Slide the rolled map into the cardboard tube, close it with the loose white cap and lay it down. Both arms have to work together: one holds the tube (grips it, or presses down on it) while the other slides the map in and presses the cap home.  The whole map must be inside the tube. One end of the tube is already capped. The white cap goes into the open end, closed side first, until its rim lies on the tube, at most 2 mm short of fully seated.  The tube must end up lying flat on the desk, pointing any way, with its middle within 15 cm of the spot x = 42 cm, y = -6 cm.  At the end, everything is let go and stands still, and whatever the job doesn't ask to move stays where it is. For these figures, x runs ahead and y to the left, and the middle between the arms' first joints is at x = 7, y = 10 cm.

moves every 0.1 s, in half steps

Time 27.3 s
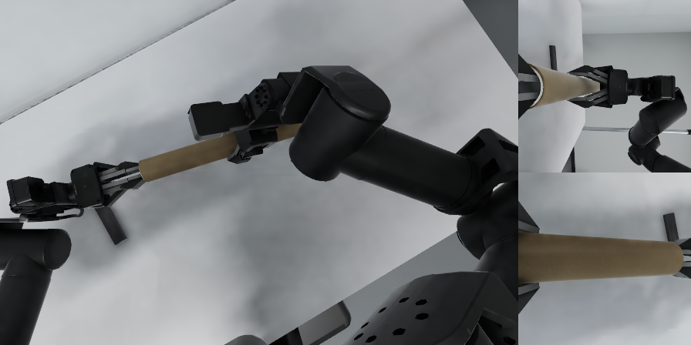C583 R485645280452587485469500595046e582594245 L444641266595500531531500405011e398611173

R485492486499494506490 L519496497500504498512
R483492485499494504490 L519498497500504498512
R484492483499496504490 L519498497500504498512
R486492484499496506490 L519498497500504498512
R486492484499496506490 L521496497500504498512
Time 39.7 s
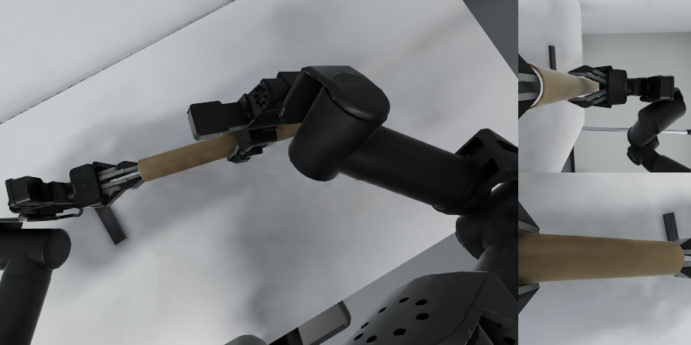C583 R485644280453587485469500595046e581594245 L444641266595500531531500405011e399612172

R486494484499494506490 L523498498500504498512
R486494484499494506490 L523498498500504498512
R486492484497496505490 L521498497500504498512
R486492482497496503490 L521498497500504498512
R486492482497496503490 L521498497500504498512
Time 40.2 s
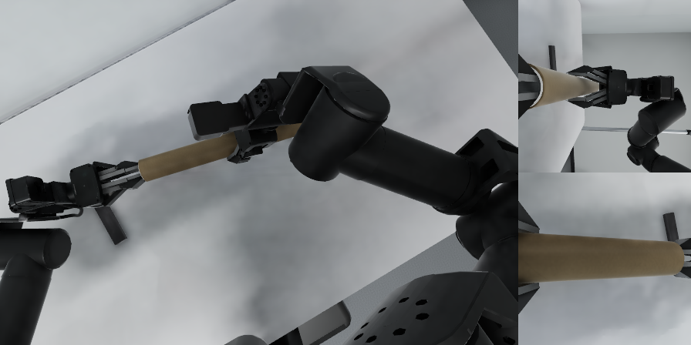C583 R485644280453587485470500595046e581594245 L444641266595500531531500405011e399612172

R486492484499494506490 L521496497500504498512
R486492484499494506490 L523496498500504498512
R486494484499494506490 L521498497502504499512
R486494484499494506490 L521498497502504499512
R486494484499494506490 L521498497500504498512
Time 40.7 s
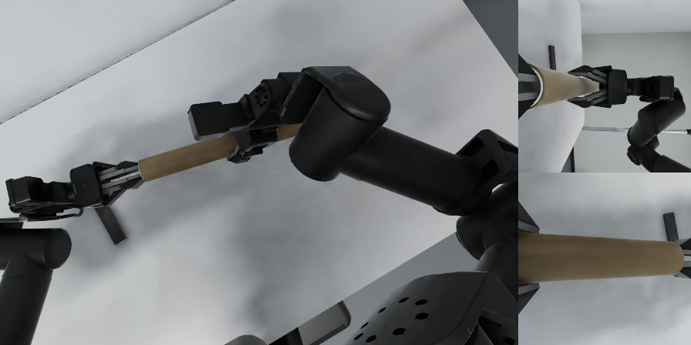C583 R485645280452587485469500595046e581594245 L444641266595499531531500405011e399612173

R486492484497494503490 L521498497500504498512
R486492484497494503490 L521496497500504498512
R486494484499496506490 L521498497500504498512
R486494482499496506490 L524498496500504498512
R491496487497496503490 L517498498500502500512
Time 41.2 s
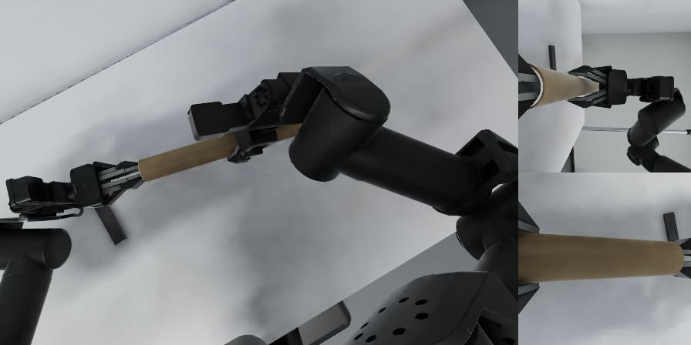C583 R485645280452587485469500595046e581594245 L444641266595500531531500405011e399612172

R495496495500498502490 L509498498500502500512
R499498498 L502500499500500500512
R502500500500500500490 L496500499500500500512
L496502499500500500512
R502500500 L498502500500500500512
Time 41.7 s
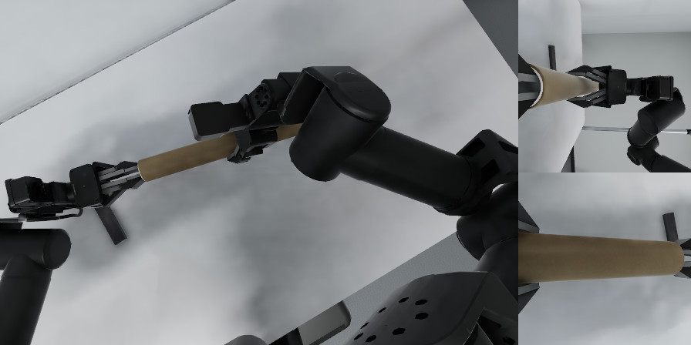C583 R485645280452586485469500595046e582594245 L444641266595500531531500405011e399612172

L498502500500500502512
L498502500500500502512
L498502500500500500512
L498502500500498500512
L498502500500498500512
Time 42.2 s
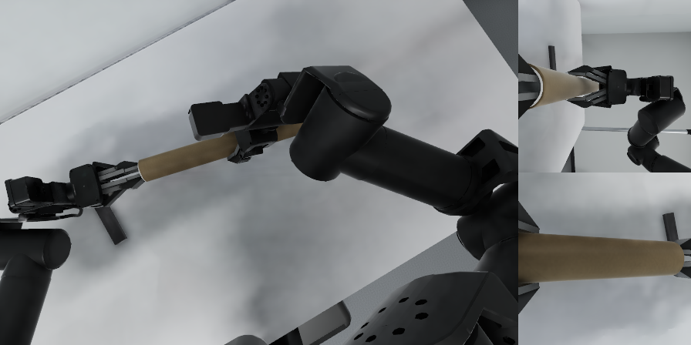C583 R485644280452586485469500595046e582594245 L444641266595500531531500405011e399612172

L498502500500500500512
L500500500500500500512
L500500500500500500512
L500500500500500500512
L500500500500500500512
R498500500 L502500500500500500488
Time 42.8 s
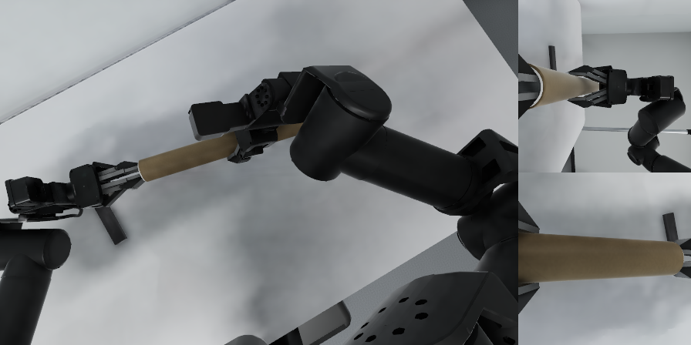C583 R485644280452586485469500595046e582594245 L444641266595500531531500405009e399612172

R497500497 L506500501500500500488
R497500497 L506500500500500500494
R497500497 L506498500
R497498497 L493498496
R500500500 L500500500
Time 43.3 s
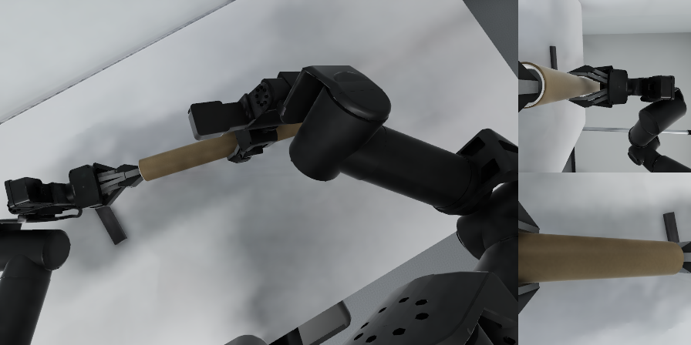C583 R485644280452587485469500595046e581594245 L443641266595500531531500405000e398612172

L500500500
L504498499
hold
hold
L489498495
L477498492
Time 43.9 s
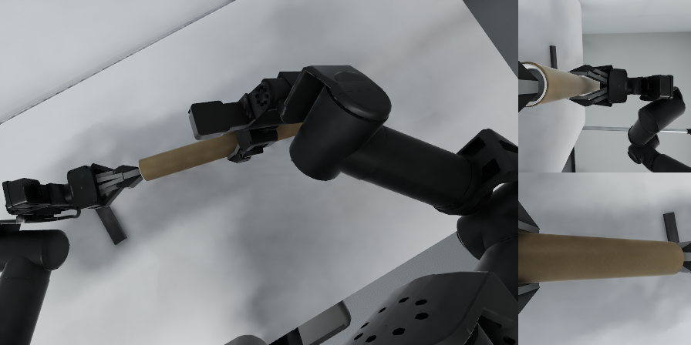C583 R485644280452587485469500595046e581594245 L442641265595500531531500405000e398611172

L456494487
L444490484
R496514499500506500490 L442484483
R494528500500510498490 L450478485
R492552498499516498490 L463480491
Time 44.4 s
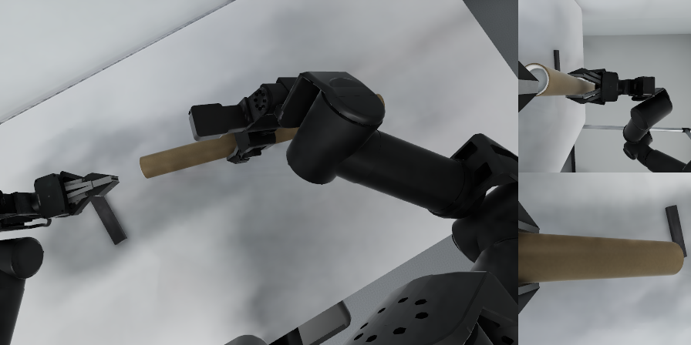C583 R484649281452587488474499597046e580596243 L429638261595500531531500405000e393609168

R490564499498520500490 L477486494
R489578495499524498490 L492492498
R488586497499524498490 L498496500
R492578492498514500490
R497566495
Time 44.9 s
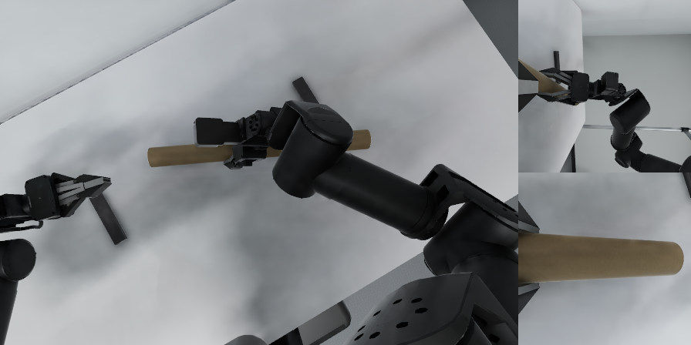C583 R482667281451587496491500600046e575604236 L427637261595500531531500405000e392608168

R500548498
R500534498
R500524498
R499520498
R498510500
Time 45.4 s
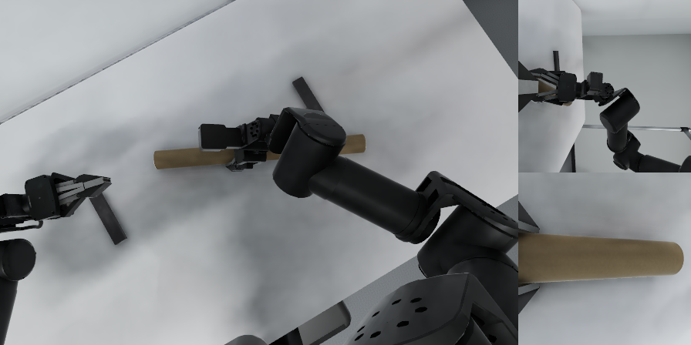C583 R482675280451587496491500600046e573606234 L427637261595500531531500405000e392608168

R500504500
hold
hold
hold
R500500500500500500524 L500500500500500500540
R500500500500500500524 L500500500500500500540
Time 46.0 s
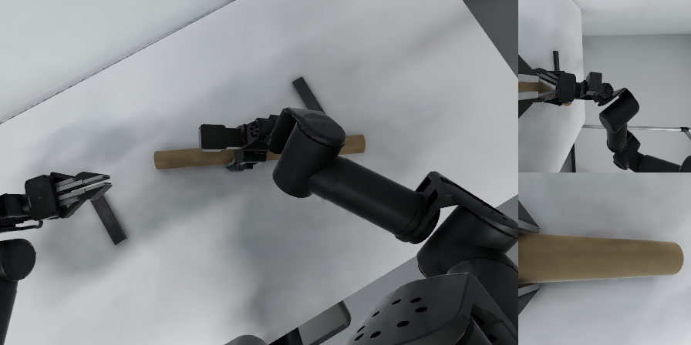C583 R482675280451587495491500600055e573606234 L427637261595500531531500405020e392608168

R500500500500500500521 L500500500500500500540
R500500500500500500507 L500500500500500500540
L500500500500500500529
L500500500500500500515
hold
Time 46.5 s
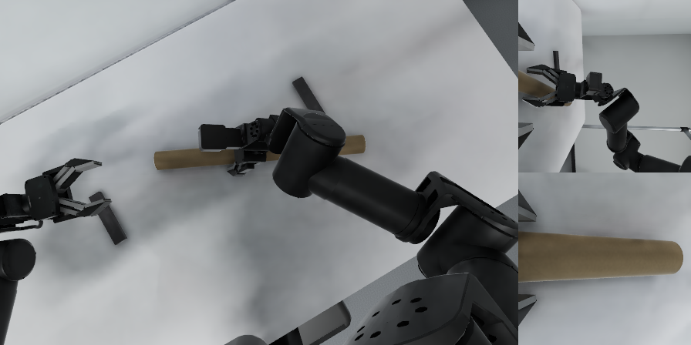C583 R482675280451587496491500600069e573606234 L427637261595500531531500405069e392608168

hold
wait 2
R500484500
R500468500
R500442502
R500426500
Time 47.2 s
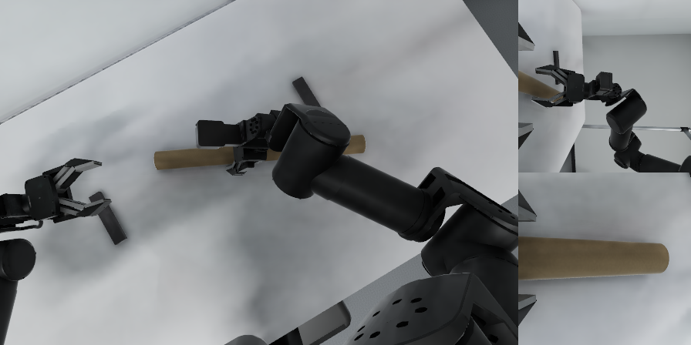C583 R482667280452587495491501600069e574605235 L427637261595500531531500405069e392608168

R498420501
R495424503
R497444503
R498462501
R500482500
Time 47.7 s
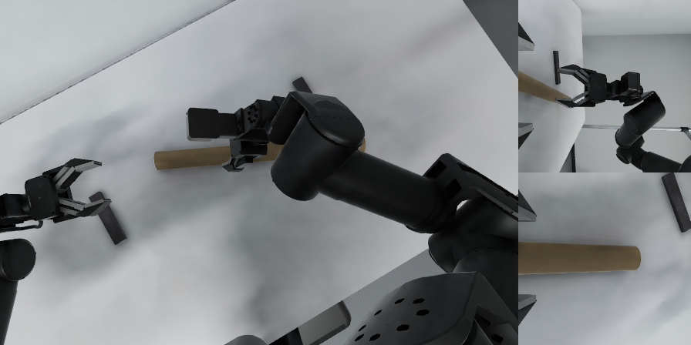C583 R482653280451587496491500600069e576602239 L427637261595500531531500405069e392608168

R498492501
hold
hold
hold
hold
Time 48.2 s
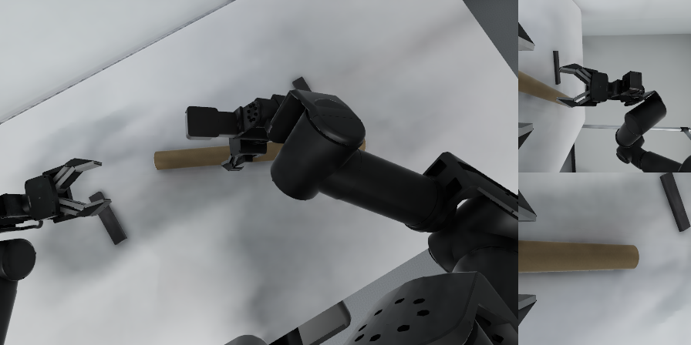C583 R482652281451587496491500600069e576602239 L427637261595500531531500405069e392608168

hold
hold
hold
hold
hold
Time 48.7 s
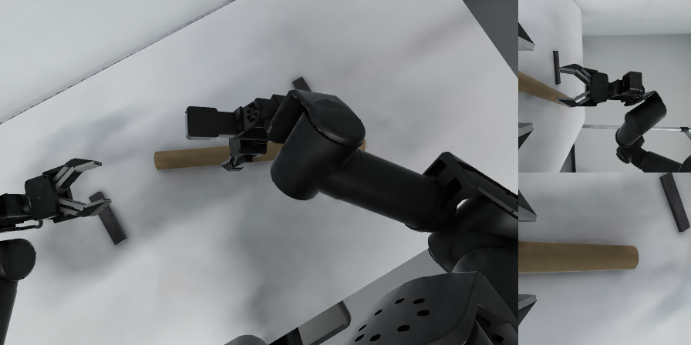C583 R482652281451587496491500600069e576602239 L427637261595500531531500405069e392608168

hold
hold
hold
hold
hold
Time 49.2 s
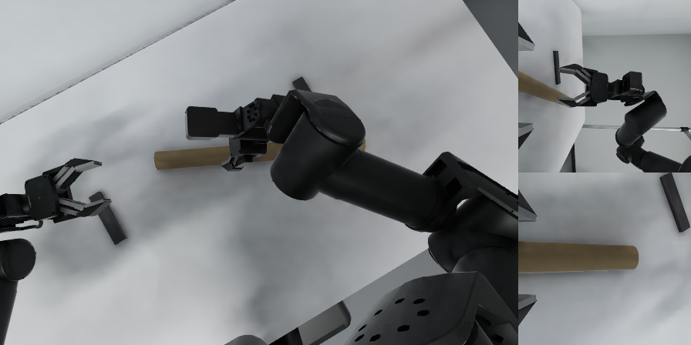C583 R482652280451587496491500600069e576602239 L427637261595500531531500405069e392608168

done
